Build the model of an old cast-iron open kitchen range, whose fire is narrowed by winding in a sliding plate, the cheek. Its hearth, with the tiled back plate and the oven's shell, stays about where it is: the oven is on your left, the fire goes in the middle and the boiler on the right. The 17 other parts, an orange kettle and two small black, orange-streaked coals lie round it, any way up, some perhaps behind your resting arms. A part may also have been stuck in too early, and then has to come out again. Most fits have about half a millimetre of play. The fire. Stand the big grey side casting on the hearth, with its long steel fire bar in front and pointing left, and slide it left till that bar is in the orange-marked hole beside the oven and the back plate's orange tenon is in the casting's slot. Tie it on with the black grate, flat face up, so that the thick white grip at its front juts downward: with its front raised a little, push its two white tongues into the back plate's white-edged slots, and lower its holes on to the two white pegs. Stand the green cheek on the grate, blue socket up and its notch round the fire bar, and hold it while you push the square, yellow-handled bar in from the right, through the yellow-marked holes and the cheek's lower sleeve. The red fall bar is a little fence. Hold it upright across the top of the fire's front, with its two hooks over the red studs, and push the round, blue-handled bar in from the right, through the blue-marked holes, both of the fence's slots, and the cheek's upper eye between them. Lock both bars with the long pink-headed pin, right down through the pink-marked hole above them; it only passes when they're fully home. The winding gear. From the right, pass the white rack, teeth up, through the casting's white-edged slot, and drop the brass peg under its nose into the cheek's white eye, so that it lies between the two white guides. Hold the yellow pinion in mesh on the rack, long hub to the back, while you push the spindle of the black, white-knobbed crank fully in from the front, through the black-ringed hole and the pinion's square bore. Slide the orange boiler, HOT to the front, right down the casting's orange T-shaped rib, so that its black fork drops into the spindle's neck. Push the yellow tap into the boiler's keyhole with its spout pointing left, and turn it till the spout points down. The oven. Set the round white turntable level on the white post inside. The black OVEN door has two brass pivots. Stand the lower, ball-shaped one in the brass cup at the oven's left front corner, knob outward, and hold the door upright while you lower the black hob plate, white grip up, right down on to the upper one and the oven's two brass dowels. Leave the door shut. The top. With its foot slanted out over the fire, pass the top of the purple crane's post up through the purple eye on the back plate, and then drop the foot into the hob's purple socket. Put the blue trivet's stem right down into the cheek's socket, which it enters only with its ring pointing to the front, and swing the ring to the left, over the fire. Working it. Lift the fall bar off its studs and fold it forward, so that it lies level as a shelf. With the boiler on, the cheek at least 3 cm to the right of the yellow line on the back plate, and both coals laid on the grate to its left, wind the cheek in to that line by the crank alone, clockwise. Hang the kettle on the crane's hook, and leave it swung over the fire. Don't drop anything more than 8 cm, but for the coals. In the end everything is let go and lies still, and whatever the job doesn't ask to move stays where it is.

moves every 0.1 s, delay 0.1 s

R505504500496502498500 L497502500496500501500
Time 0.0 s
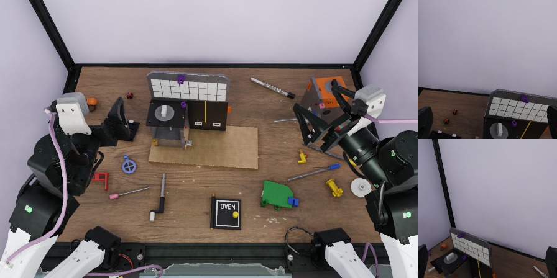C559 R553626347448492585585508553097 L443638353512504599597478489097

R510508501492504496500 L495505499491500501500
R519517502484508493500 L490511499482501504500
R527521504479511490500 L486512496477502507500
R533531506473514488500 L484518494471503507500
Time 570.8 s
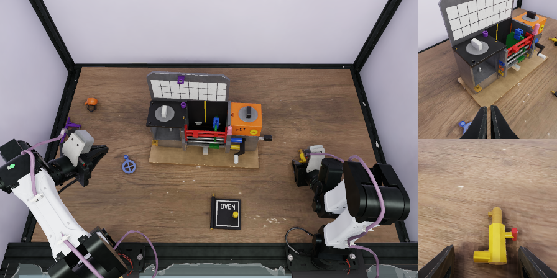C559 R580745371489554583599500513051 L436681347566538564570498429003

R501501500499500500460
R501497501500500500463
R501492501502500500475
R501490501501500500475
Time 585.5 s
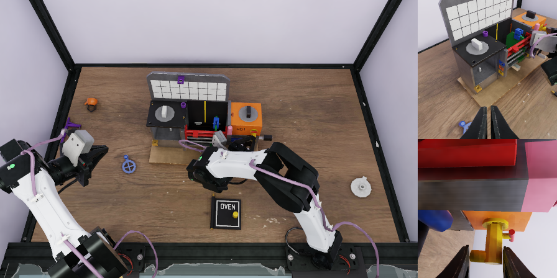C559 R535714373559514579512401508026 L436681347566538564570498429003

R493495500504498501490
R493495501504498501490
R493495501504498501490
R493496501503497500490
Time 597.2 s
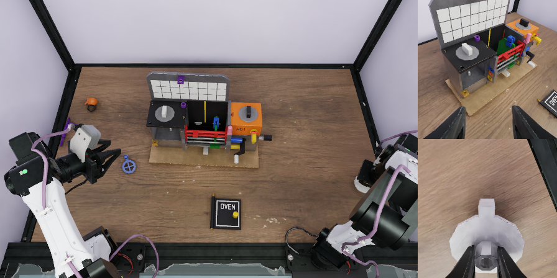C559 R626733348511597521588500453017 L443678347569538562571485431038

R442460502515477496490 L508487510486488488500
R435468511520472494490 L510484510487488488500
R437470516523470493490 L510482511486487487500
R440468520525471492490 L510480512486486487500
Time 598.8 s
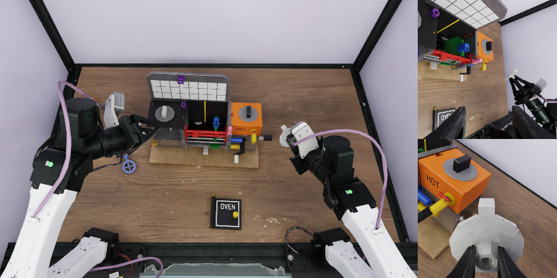C559 R557694364466542584579463550017 L471661351572542555552415496038

R437435522538471493490 L523463520479477475500
R436434519539470493490 L524460520479477474500
R434430517540469494490 L524469524484479477500
R433423515542468495490 L525477528488482481500
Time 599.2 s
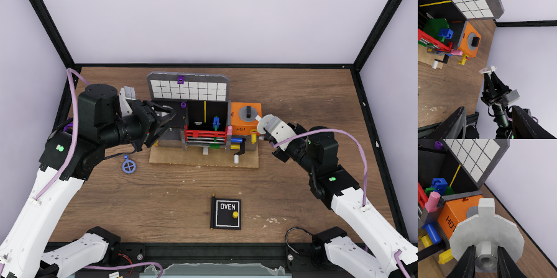C559 R540688371447528580558444559017 L480655354573542554534409526038

R433422512542467496490 L521491531494485488500
R433421509542467496490 L518498531499488492500
R440429505538470497490 L510491526504491494500
R447438500534473497490 L505485520507493495500
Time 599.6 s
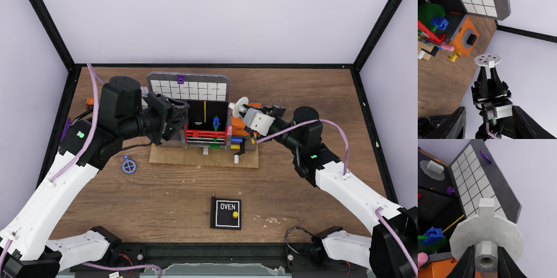C559 R522677379426513566536425555017 L488657359571544555523412541038

R460449496528479499490 L501485516507495496500
R468456495523483500490 L500486513506495497500
R478468494517488500490 L500487512506496498500
R484477495512491500490 L500487511506496498500
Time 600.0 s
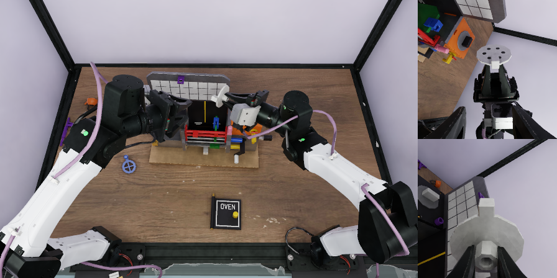C559 R511669381415505552522413545017 L488656361571543556521411541038

R489480494509494501490 L499486511506496498500
R491479495507495502490 L499485511506496497500
R493477495507497503490 L499485510507496497500
R493476496507497503490 L499485510507496497500
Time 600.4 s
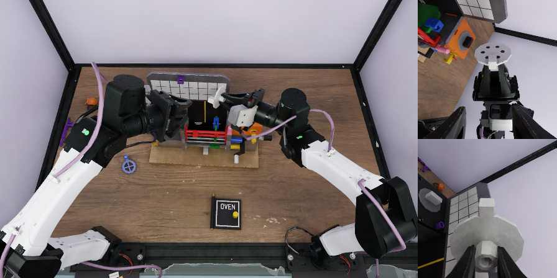C559 R509670380412505548518411543017 L489657361571543556522411541038

R494476496506498504490 L499485510507496497500
R494476497506498504490 L499485510506496498500
R494476497506498504490 L499486510506496498500
R494476497506498504490 L499487509506496498500
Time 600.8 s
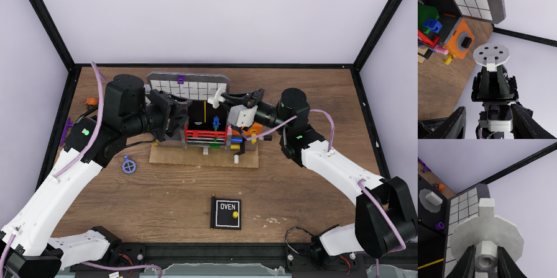C559 R509670380412505548518411542017 L489656361571543556521411541038

R494477497506498504490 L499487509506496498500
R494477497506498504490 L499487508505497498500
R494477497506498503490 L500488507505497498500
R494477497506498503490 L500488507505497498500
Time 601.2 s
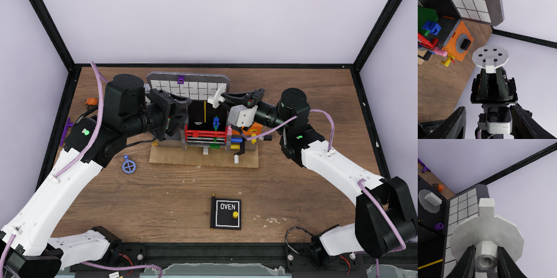C559 R509670380412505547518411542017 L488656362570542557521411540038

R494478497505498503490 L500488507505497498500
R494477497505498503490 L500488507505497498500
R494478497505498503490 L500488507505497498500
R494478497505498503490 L500488507505497498500
R495479497505498503490 L500489506504498498500
R495479497505499503490 L501490504504499498500
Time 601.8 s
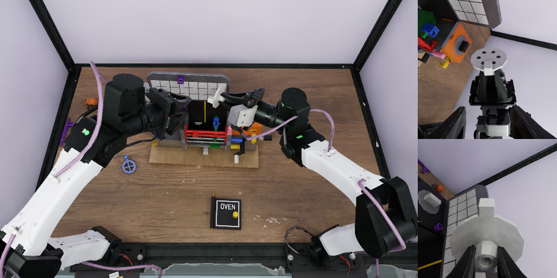C559 R509669380412504547518411542017 L488655363569541559520410539038

R495479497505499503490 L501490504503499498500
R495479498505499503490 L501491504503499498500
R495479498505499503490 L501491504503499498500
R495479498505499503490 L501491504503499498500
R495479497505499503490 L501491504503499498500
R495479497505499503490 L500491504503499498500
R495481498504499503490 L500492503503499498500
R496483498504499503490 L500492503503499499500
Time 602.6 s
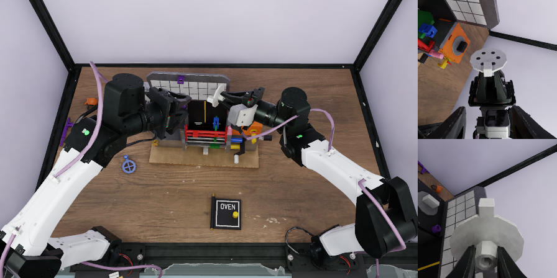C559 R509668380412504547518411541017 L488655363570540559519410539038

R496483498504499503490 L500493503
R496483498504499503490 L500494503
R496484498504499503490 L500494503
R496483498504499503490 L500494503
R497485498503499502490 L500494502
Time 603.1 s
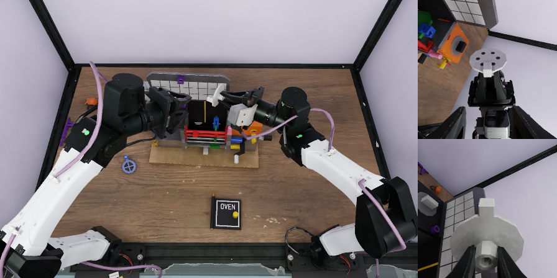C559 R508667380412503547518410540017 L488655363570540559519410538038

R497488498503499502490 L500494503
R497490498 L500494502
R498491498 L500494502
R498491498 L500494502
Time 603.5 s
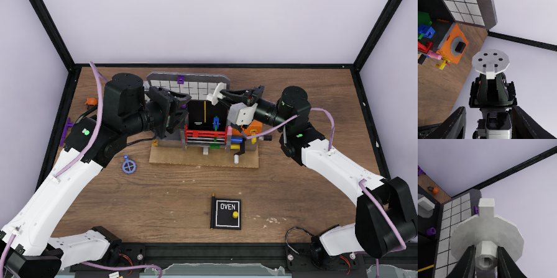C559 R508666380412502547519410539017 L488654363570540560519409538038

R498492498 L500494502
R498492498 L500495502
R498492498 L500495502
R497492498 L500496501
R498492498 L500496501
R498493498 L500496501
R498493498 L500497501
R498493498 L500497501
R498493498 L500497501
R498493498 L500497501
R498493498 L500497501
R498494499 L500497501
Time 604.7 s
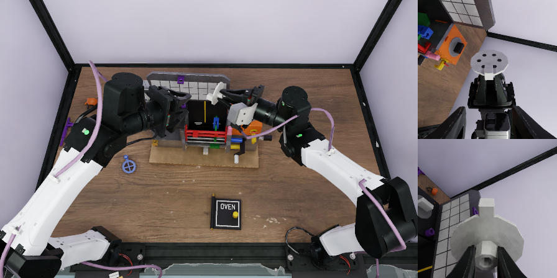C559 R508666380411501546519410539017 L488654363570539560519409537038

R499495499 L500498500
R500497499
hold
hold
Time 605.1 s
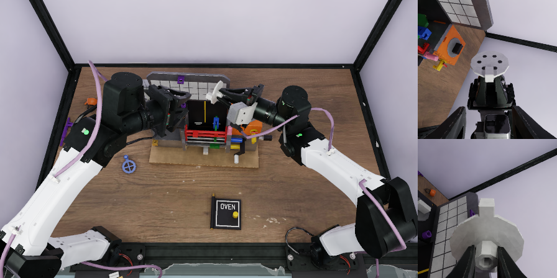C559 R508664379411500546519409537017 L488653364569538561518409537038

L504502503
L507504506
L514509513500501499500
L518513518
L515511515
L514513513
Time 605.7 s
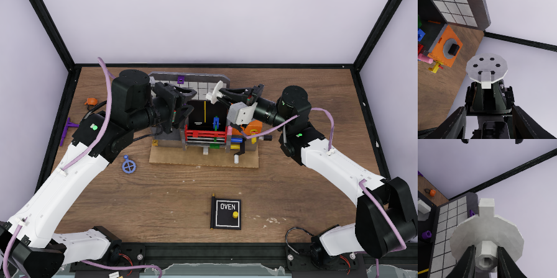C559 R508664379411500546519409537017 L492654367570538560518408536038

L512512512
L513513512
L510514510
L508514509
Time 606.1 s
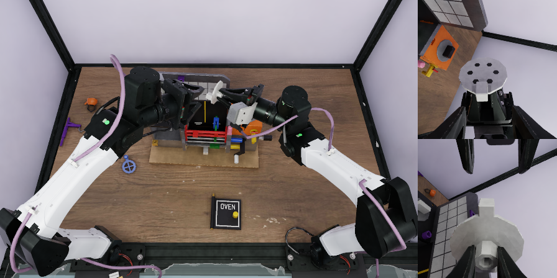C559 R508664379411500546519409537017 L496656371571537560518408535038

L506511507
L507511506
L507512506
L505511505
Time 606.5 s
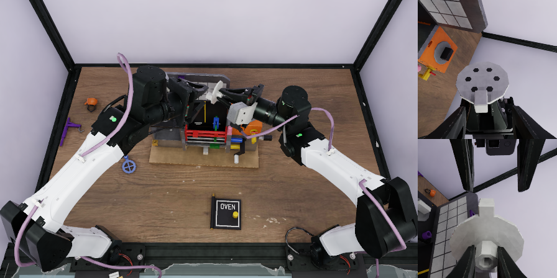C559 R508664379411500546520409538017 L499657373571536561517408535038

L504510505
L505510505
L504509504
L503508503
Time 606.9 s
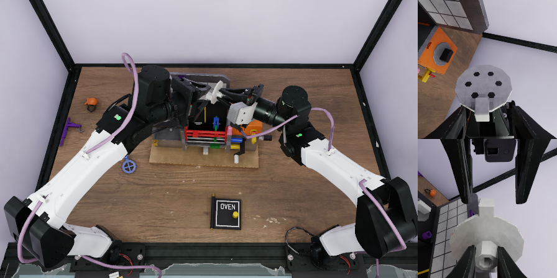C559 R508664379411500546520410538017 L500659374571537561517408535038

L501507501
L500506501
L500506500
L500506500
L500506500
L500507500
L500507500
L500506500
L500507500
L500507500
L500507500
L500507500
L500507500
L500507500
L500507500
L500506500
L500506500
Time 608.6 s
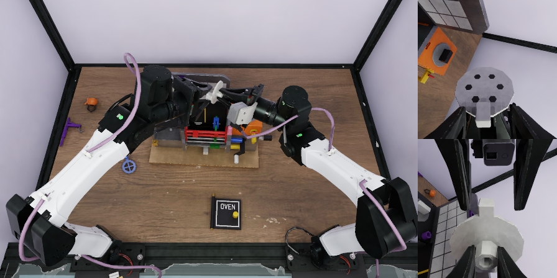C559 R508664379411500546520409538017 L501659375570537561517408535038

L500505500
L500504500
L500503500
L500503500
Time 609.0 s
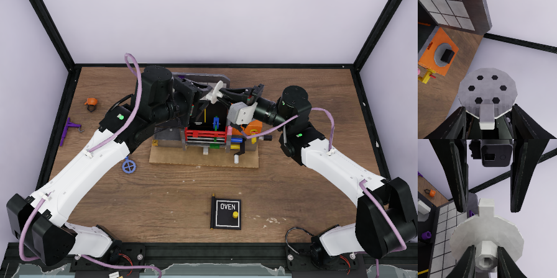C559 R508664379411500546520409538017 L501660375570537561518408536038

L500502500
L500502500
L500502500
L500502500
L500502500
L500502500
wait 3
R500501500 L500500499500500500462
R500502500 L500499499500501500462
R500502500499500500518 L500498499500501500480
R500502500499500500518 L500499499500501500490
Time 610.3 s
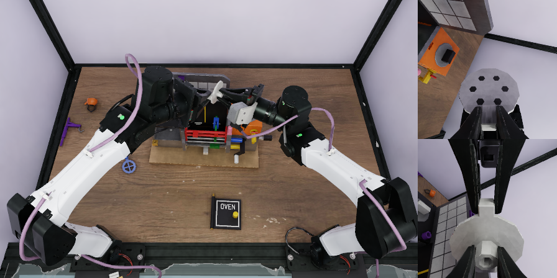C559 R508664379411500546520409538017 L501660375570538561518408536012

R500502500499500500516 L500499499500501499490
R500503500 L500498499500501499490
R500503500 L500498499
R500503500 L500496499
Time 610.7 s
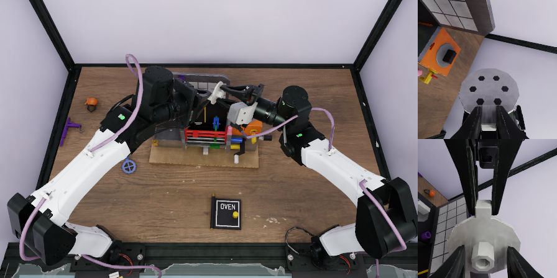C559 R508664379411500546520409538033 L501661375570538560518409537012

R507509498497501499500 L500496499
R515516497495502498500 L500496499
R537518485493502498500 L500497500
R557516475492502499500 L500496500
R566517471483506503500 L500496500
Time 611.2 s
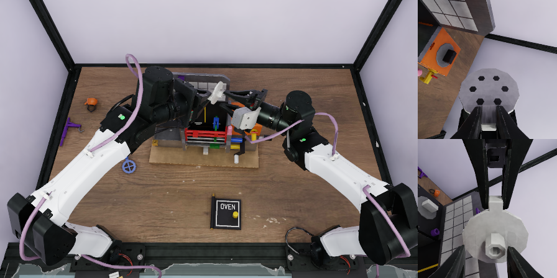C559 R513667376411501547520410540033 L501661375570538560518409537012

R561518469475509507500 L500496500
R548524471466510510500 L500496500
R544532476459511512500 L500496500
R544536480455513513500 L500496500
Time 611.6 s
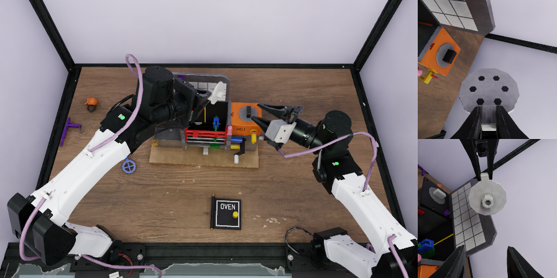C559 R532666365416501555531418548033 L501661375570538560518409537012

R544539481453514514500 L500497500
R543536480453514514500 L500497500
R542534478453514514500 L499497500
R539534478454512514500 L499497500
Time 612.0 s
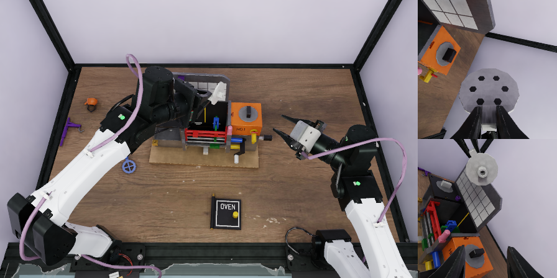C559 R546669359425510566549442565033 L501661375571538560518409537012

R535530477458511514500 L499497500
R530527477461508514500 L491510492503499507490
R526525475464507514500 L482523485505499513490
R518520477470504512500 L468532474511498523490
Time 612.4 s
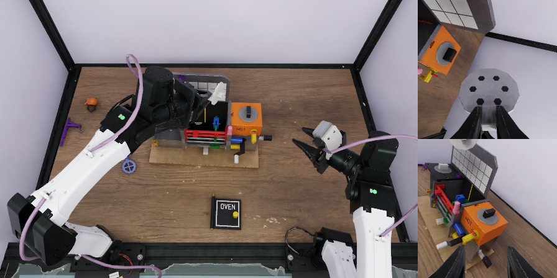C559 R559676354434525571566472570033 L501662374570539560519409537012

R512517479475502510500 L458533466517498530490
R506514482480499509500 L452529463522499534490
R504509485485499507500 L448530465524498537490
R500504489491498505500 L447533470525497538490
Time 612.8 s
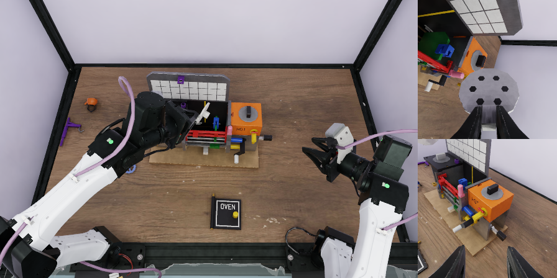C559 R565681350437536569572493569033 L491670364562544565539411524012

R498500492495497504500 L448536474524496540490
R497498494498497503500 L454539484524496540490
R498496496499497503500 L460541493523495540490
R499496497499497503500 L468550504521495542490
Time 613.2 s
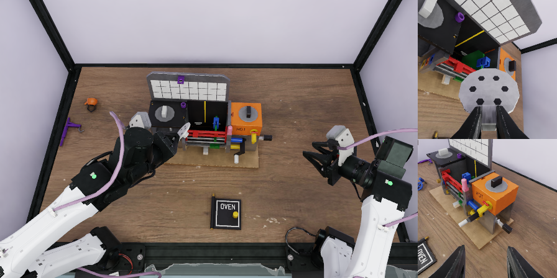C559 R565682348436538567572498570033 L479680354548545576565424504012

R499495498499498503500 L475554512520495543490
R499495499499498503500 L478554517520495543490
R499495499499498503500 L480552518521495542490
R499495499499498503500 L482545517521495539490
